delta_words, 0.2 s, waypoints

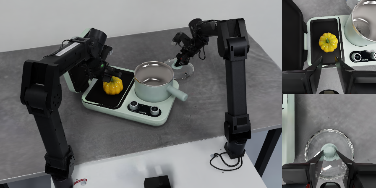R 168 902 1181, -46 87 21, 44 2 90, 29. L -139 801 948, 18 89 43, 92 1 -40, 32. Camera 963, 0 68 73, 100 0 0

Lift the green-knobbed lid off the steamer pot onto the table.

R left 4 down 13 away 2 tipaway 1 ccw 1 tipleft 2 close 29 L left 1 tipaway 0 close 1
